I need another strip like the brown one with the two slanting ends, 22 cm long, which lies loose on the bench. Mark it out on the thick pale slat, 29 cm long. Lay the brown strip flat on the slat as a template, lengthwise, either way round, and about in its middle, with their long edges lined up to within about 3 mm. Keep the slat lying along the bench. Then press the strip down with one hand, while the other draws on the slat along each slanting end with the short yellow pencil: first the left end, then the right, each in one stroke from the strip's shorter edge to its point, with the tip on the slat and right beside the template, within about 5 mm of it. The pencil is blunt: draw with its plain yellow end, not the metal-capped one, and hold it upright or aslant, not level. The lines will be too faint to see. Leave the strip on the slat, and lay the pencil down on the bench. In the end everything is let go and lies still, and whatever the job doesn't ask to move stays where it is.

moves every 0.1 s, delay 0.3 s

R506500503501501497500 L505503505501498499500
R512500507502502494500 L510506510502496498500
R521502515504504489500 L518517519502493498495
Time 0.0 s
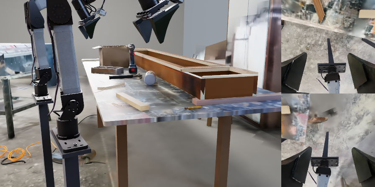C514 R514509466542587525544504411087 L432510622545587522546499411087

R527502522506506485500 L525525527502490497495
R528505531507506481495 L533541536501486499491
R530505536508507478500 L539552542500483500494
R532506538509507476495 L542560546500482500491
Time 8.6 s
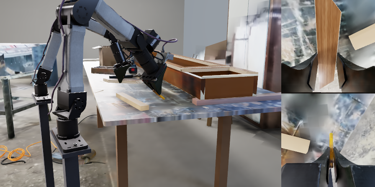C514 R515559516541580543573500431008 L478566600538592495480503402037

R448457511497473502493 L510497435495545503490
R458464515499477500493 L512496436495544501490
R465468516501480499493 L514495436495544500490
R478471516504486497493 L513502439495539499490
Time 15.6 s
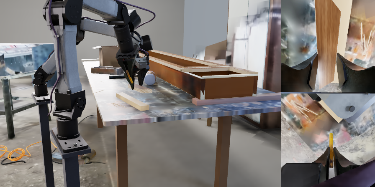C514 R491544521515587547594501467008 L496568557524591466412505453037

L483521504499500505490
L486516502
L496503501
L501495501498500495490
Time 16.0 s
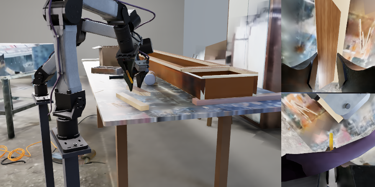C514 R491544521515587547594501467008 L491574558516593467412498453037

L503489502498500495490
L501488502498500496490
L501488502498500497490
L500488502498500497490
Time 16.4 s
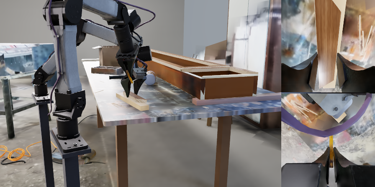C514 R491544521515587547594501467008 L489578558515593467412498453037

L500488502498500497490
L500488502498500497490
L500488502498500497490
L501489500498500498490
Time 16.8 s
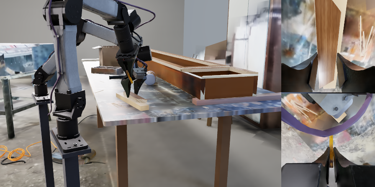C514 R491545521515587547594501467008 L489579558516593467412498453037

L501493499
L500498499
hold
hold
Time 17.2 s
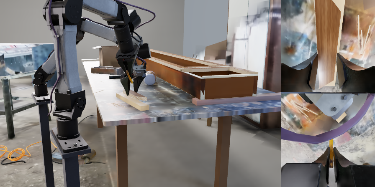C514 R491545521515587547594501467008 L489575558518593466412500453037

hold
hold
hold
hold
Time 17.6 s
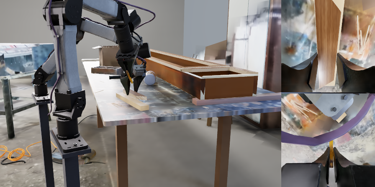C514 R491545521515587547594501467008 L489575557518592466412499453037

hold
L498502500
L496503499501500500490
L493505498
L491506497502500501490
L495503497
L499500498
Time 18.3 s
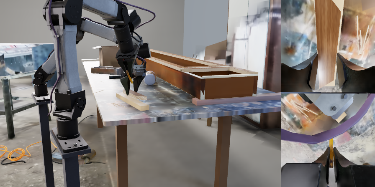C514 R491545521515587547594501467008 L488576558517592465412498453037

L500501499
hold
L499502499
L499503499
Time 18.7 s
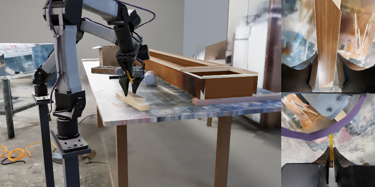C514 R491545521515587547594501467008 L487577558516592465412497453037

L499504499
L499505499
L499505499
L499505499
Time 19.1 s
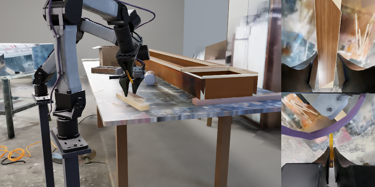C514 R491545521515587547594501467008 L487578558516592465412498453037

L499504499
L499503499
L499503499
L499503499
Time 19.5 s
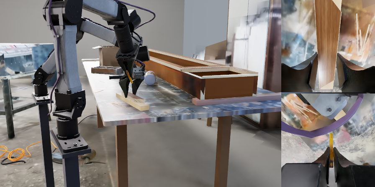C514 R491545521515587547594501467008 L487579558516592465412498453037

L499503499
L500503499
L500502499
L500502499
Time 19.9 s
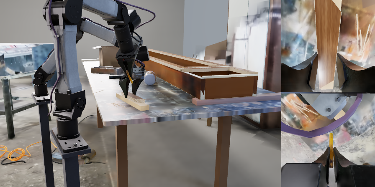C514 R491545521515587547594501467008 L487579558517592466412499453037

L499502500
L499502500
L499502501
L499502501
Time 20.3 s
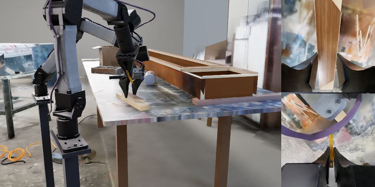C514 R491545521515587547594501467008 L487579557517592466412499453037

L499502501
R505499500501504500493 L499502501501499501526
R511497501501508500493 L499502501501499500526
R520493502502513499493 L499502501501500500523
R527490504503517499493
R534486507504520498493
R539487507504522498493
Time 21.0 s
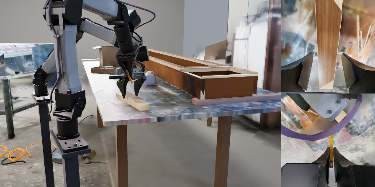C514 R491545521516587547594502465008 L487580558517593467412499452061

R539491507503522499493 L501494499499500499500
R538493507503522499493 L501489499499500498500
R538493508503521499493 L501479499498500495500
R537494509503520499493 L501469499498500493500
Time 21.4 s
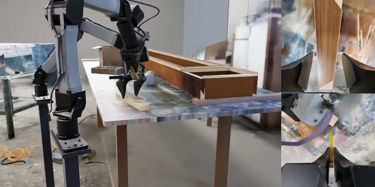C514 R499539523527584547586502449008 L487580558517593468412499452061

R536495511502518499493 L502463499498500492500
R534497512502516499493 L503463499498500491500
R530500513501514499493 L510473501505503486460
R528502513501512499493 L517482503513505481460
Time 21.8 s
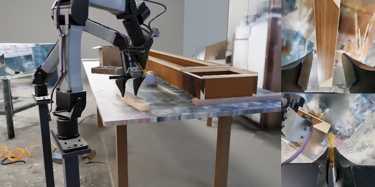C514 R507536525534582546578503438008 L487574558521592467412503452061

R526503514501510499493 L521485499521509474460
R524504516500508499493 L524483496527512468477
R522505517500506499493 L523479493530514464485
R520507518500505500493 L525473492531515461500
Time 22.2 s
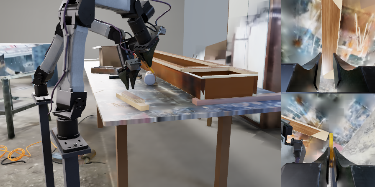C514 R513535530539581545573503431008 L488570557534591476412522459007

R517509518500504500493 L526472493530514461500
R516509520500503500493 L526471494529514462500
R513511527500501500493 L524474495526512466500
R510512533500500500493 L521475496523510470500
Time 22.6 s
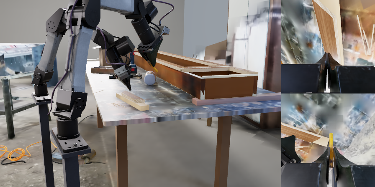C514 R516536534540580545572503430008 L488569552553584491416551483000

R493517540499496500493 L517485497518508477500
R479520544498493500493 L512494498514506484500
R464523544498491500493 L511496500509503489500
R458522545498490500493 L511499501506501493500
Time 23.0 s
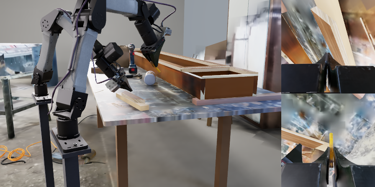C514 R517538543539580546574503432008 L490570550569572501428569509000

R456523544498490500493 L510500501504500495500
R456525544498490500493 L508502502504500497500
R456526544498490500493 L506504502503500498500
R456524545499490500493 L506505502503500498500
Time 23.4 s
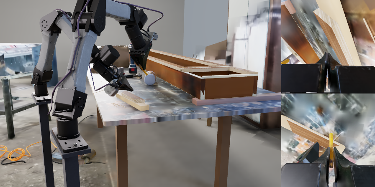C514 R498544556528583549585502447008 L491569550574567502433573515000

R460521543500491500493 L506505501503499498500
R464520540500492500493 L505505501503499498500
R472519534499494500493 L504505501
R477518529499495500493 L503502501
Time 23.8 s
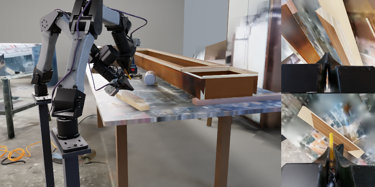C514 R482549566521584550591502459008 L492569550575566503434573516000

R485516521 L503499500
R491515513498499500493 L502499500
R498514508
R502514506
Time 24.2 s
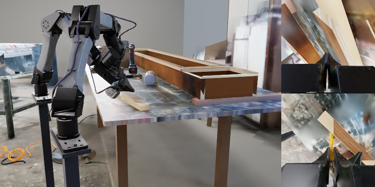C514 R472551576516583553595502468008 L493570550575565505435574517000

R503514505
R503514505
R503514505
R503514505
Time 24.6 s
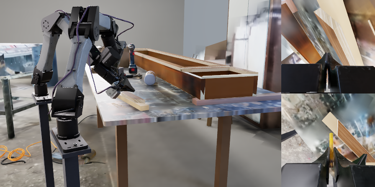C514 R471551576516583553595502469008 L493570550575565505435574517000

R503512503
R502508501
R502501500
R502497501
R501497500
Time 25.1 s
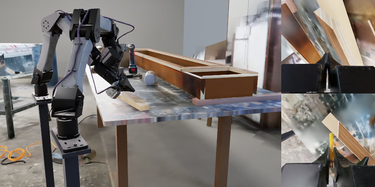C514 R471556577516585551595501468008 L493571550575565505435574517000

R501499500
hold
hold
R500506500499500500493 L500504499500500501500
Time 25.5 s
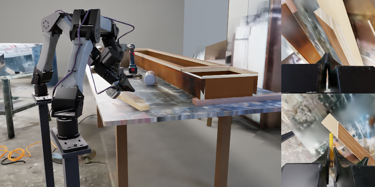C514 R471555578517584551595501467008 L493571550575565505435574517000

R501511500498499499493 L499509499501501502500
R500520501496499499493 L499512499501501503500
R499528502494498498493 L499513499501501503500
R499528500494498498493 L500511498
R499523498495498499493 L500509498501501502500
R501513496496499499493 L499508498500501503500
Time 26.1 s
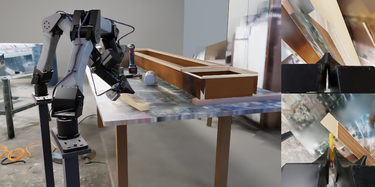C514 R472560577517586547594499467008 L492575551573568506433571519000

R502510493497499499493 L497508498500501504500
R503511492496499499493 L494511499500501505500
R503512491496499500493 L491515500501502507500
R503511492496499500493 L491514500501502507500
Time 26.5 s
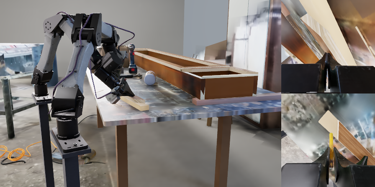C514 R472563577518587545594498467008 L493576551573568506432571519000

R502511492496499500493 L491514500501502507500
R501510493497499500493 L491514500501502506500
R501510493497499500493 L491514500501502507500
R501510493497499500493 L491514500501502507500
R501508494497499500493 L491514500501501506500
R501505496 L491513500501501506500
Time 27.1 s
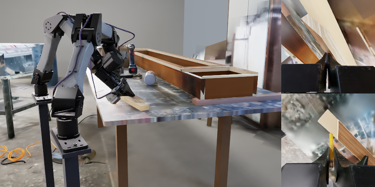C514 R472564576518588544594498467008 L493576551573568506432571519000

R501502498 L492512500501501505500
R501502499 L492512500501501505500
L492512500501501505500
L492512500501501505500
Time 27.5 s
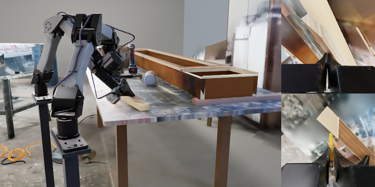C514 R472566575517589542594498467008 L493576551572569507432570519000

L492512500501501505500
L493511500501501505500
L493511500501501505500
L492511501500501505500
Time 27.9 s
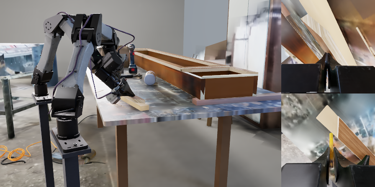C514 R472566575517589542595497468008 L493576551572569507431570519000

L492511500500501504500
L492511501500501504500
L493511500500501504500
R502501499 L492511500500501504500
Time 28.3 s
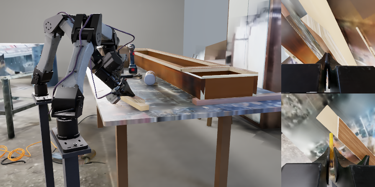C514 R472566575517589542595497468008 L493576551572569507431570520000

R503502498 L493511500500501504500
R505503497499501500493 L492511501500501504500
R506505496 L493511500500501504500
R507504496499502500493 L493511500500501504500
R507506495 L492511500500501504500
R506506495 L493511500500501504500
R504505496 L493511500500501504500
R503504499499501500493 L492511501500501504500
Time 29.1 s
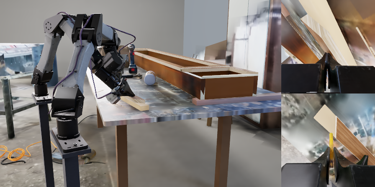C514 R473567574518590541594497467008 L493576551572569507431570520000

R502503500 L493511500500501504500
R502505500 L493511500500501504500
R502506500 L492511500500501504500
R502506500 L492512501500501504500
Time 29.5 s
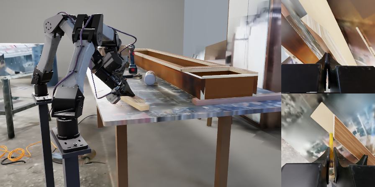C514 R474569573518590539594496466008 L493576551572569507431570520000

R502506500 L492511500500501504500
R502506500 L493511500500501504500
R502506500 L493511500500501504500
R502506500 L492511500500501504500
R501504501 L493511500500501504500
R501503501 L493511501500501504500
R501503500 L492511501500501504500
R501503500 L493511500500501504500
R501503499 L493511500500501504500
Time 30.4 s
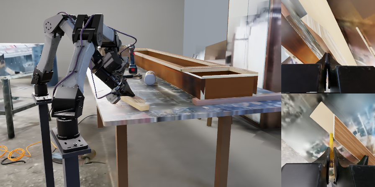C514 R474569573518590539594496466008 L493576551572569507431570520000

R501503499 L493511500500501504500
R500503499 L492511500500501504500
R500503499 L492511500500501504500
R500503498 L492511501500501504500
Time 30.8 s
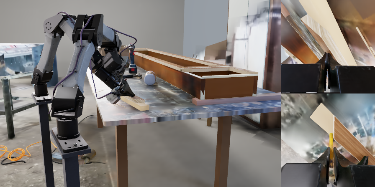C514 R474569573518590540594496466008 L493576551572569507431570520000

R500502498 L493511501500501504500
R500502498 L492511500500501504500
R500502499 L492512500500501504500
R500502499 L492511500500501504500
R501502501 L493511501500501504500
R501502503 L493511501500501504500
R502502505500500500493 L492511500500501504500
R503502507 L492511500500501504500
R503502508501500500493 L492511500500501504500
R503502509 L493511500500501504500
R502502509501500500493 L492511500500501504500
R503502510 L492511500500501504500
R503502509 L493511500500501504500
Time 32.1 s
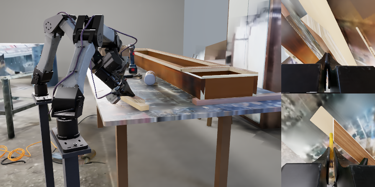C514 R475569574518589541594496466008 L493576551572569507431570520000

R502502509501500500493 L493511501500501504500
R502502508 L493511500500501504500
R502502508501500500493 L493511500500501504500
R502502509 L492511500500501504500
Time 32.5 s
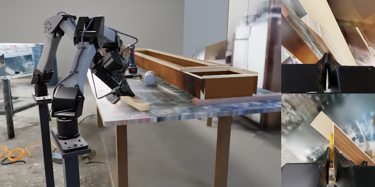C514 R476569577519589543594497466008 L493576551572569507431570520000

R502502509 L493511501500501504500
R503502510501500500493 L493511500500501504500
R502502509 L493511500500501504500
R502501507501500501493 L493511500500501504500
